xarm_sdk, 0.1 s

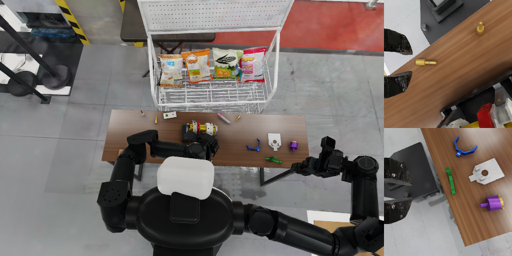R 228 -507 191, 3 20 -98, -36 -91 -20, 23. L 297 -107 75, -9 -16 -98, 84 -54 1, 29. Camera 4 -26 1327, 35 2 -94, 5 -100 -1
right.set_servo_cartesian([228.1, -507.4, 190.7, -168.4, 2.5, -20.8])
right.set_gripper_position(193)
left.set_servo_cartesian([296.9, -106.9, 75.5, 179.6, 10.6, 57.5])
left.set_gripper_position(250)

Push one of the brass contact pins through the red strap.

right.set_servo_cartesian([228.3, -508.2, 190.9, -168.4, 2.5, -21.0])
right.set_gripper_position(191)
left.set_servo_cartesian([293.9, -107.5, 57.1, 179.8, 10.2, 57.2])
left.set_gripper_position(253)
